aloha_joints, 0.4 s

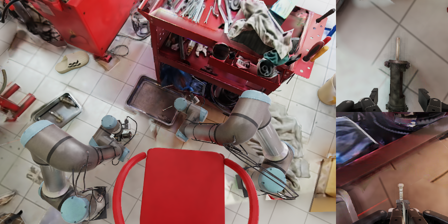R joints -40 -133 -108 -39 69 -64, 520 -205 72, 16 -35 -92, -90 -43 0, 7. L joints 50 -59 134 -166 -90 -129, 409 298 85, 0 -1 -100, -100 0 0, 68. Camera 64 29 1454, 32 -4 -95, -14 -99 0
[0.879, -1.027, 2.340, -2.896, -1.577, -2.258, 0.78, -0.700, -2.324, -1.879, -0.683, 1.210, -1.110, 0.07]

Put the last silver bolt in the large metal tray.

[0.879, -1.027, 2.340, -2.896, -1.577, -2.258, 0.77, -0.678, -2.291, -1.834, -0.765, 1.216, -1.087, 0.00]
